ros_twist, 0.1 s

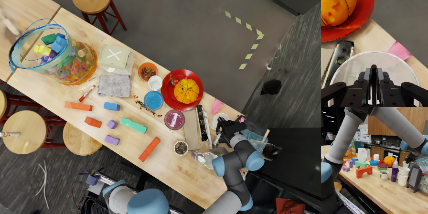R 655 -256 118, 50 42 -76, 64 -76 0, 6. Camera 497 30 1078, 11 4 -99, 38 -92 0

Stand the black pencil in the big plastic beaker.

twist: {linear: {x: 0.000, y: 0.000, z: 0.000}, angular: {x: 0.00, y: 0.00, z: 0.00}}
gripper: {position: 0.000}
